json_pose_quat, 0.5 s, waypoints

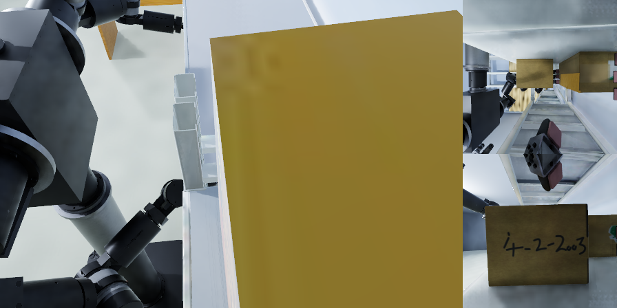R 516 125 115, 41 55 73, 48 55 -69, 114, tips -35 86 166, 59 207 224, 56 235 200, 54 253 168. L 557 464 109, 22 -59 78, -43 66 62, 117, tips -33 -92 163, 54 -217 211, 50 -244 186, 47 -261 153. Camera 410 -592 890, 6 62 -79, 99 -10 0
{"right": {"position": [0.516, 0.125, 0.115], "rotation": [0.873, -0.354, 0.108, -0.318], "gripper": 0.114, "thumb": [-0.035, 0.086, 0.166], "index": [0.059, 0.207, 0.224], "middle": [0.056, 0.235, 0.200], "ring": [0.054, 0.253, 0.168]}, "left": {"position": [0.557, 0.464, 0.109], "rotation": [0.910, 0.331, 0.029, 0.249], "gripper": 0.117, "thumb": [-0.033, -0.092, 0.163], "index": [0.054, -0.217, 0.211], "middle": [0.050, -0.244, 0.186], "ring": [0.047, -0.261, 0.153]}}

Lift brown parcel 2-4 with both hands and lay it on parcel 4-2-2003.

{"right": {"position": [0.518, 0.145, 0.114], "rotation": [0.873, -0.354, 0.107, -0.318], "thumb": [-0.034, 0.087, 0.165], "middle": [0.055, 0.235, 0.200], "ring": [0.055, 0.253, 0.168]}, "left": {"position": [0.556, 0.440, 0.109], "rotation": [0.910, 0.330, 0.028, 0.248], "middle": [0.051, -0.244, 0.186]}}
